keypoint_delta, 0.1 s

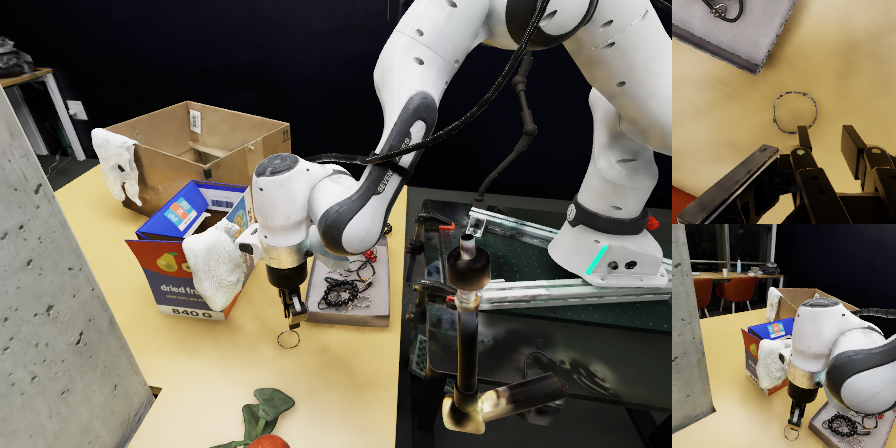R -90 594 521, 0 100 0, 39 0 -92, 29. Camera 683, 0 57 82, 100 0 0

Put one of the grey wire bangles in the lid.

R497503498502500497499500505
